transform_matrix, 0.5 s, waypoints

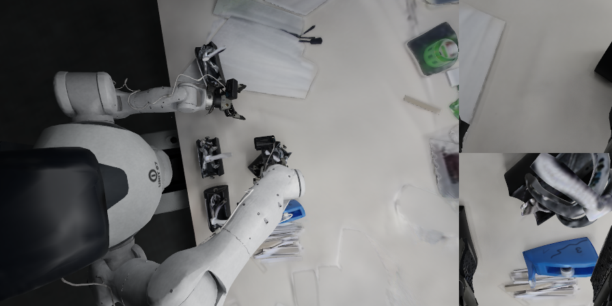R 487 -39 290, 7 16 -98, 100 -3 7, 100. L 453 231 221, 95 -17 -26, -16 -99 3, 120. Camera 341 14 1036, 1 3 -100, 99 -16 1
right matrix: 0.022 0.997 0.075 0.487 0.986 -0.034 0.164 -0.039 0.166 0.070 -0.984 0.290; gripper: 0.100
left matrix: 0.261 -0.163 0.951 0.453 -0.016 -0.986 -0.165 0.231 0.965 0.028 -0.260 0.221; gripper: 0.120

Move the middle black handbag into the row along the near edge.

right matrix: 0.574 0.810 0.119 0.530 0.798 -0.586 0.139 -0.051 0.183 0.015 -0.983 0.288
